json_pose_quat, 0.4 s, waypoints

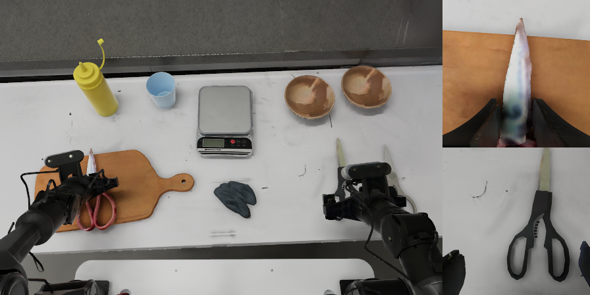R 202 -274 101, 48 6 -87, 13 -99 0, 99. L 263 324 33, 50 10 -86, 19 -98 0, 27. Camera -3 -4 863, 39 1 -92, -1 -100 -1
{"right": {"position": [0.202, -0.274, 0.101], "rotation": [0.015, -0.965, -0.066, -0.252], "gripper": 0.099}, "left": {"position": [0.263, 0.324, 0.033], "rotation": [0.026, -0.960, -0.089, -0.263], "gripper": 0.027}}

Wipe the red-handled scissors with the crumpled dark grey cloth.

{"right": {"position": [0.226, -0.215, 0.111], "rotation": [0.060, -0.938, -0.163, -0.300]}, "left": {"position": [0.262, 0.320, 0.060], "rotation": [0.032, -0.966, -0.057, -0.251], "gripper": 0.000}}
